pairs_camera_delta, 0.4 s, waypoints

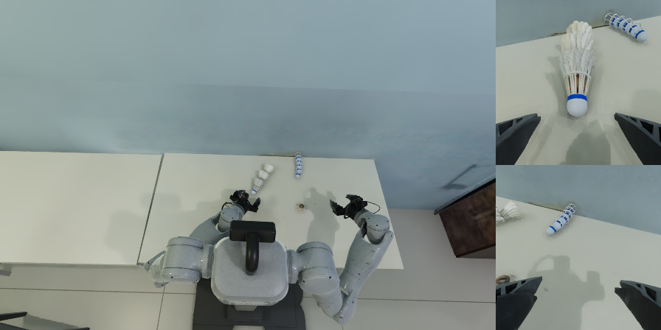R 431 164 1216, -26 -36 90, 95 -27 17, 79. L 16 157 1333, 41 -34 85, 87 43 -25, 76. Camera 1245, 2 -52 -85

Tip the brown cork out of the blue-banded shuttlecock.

L: position x=+10 y=-13 z=+16 rotation rx=+0.1 ry=-0.1 rz=-0.1 grip=-27
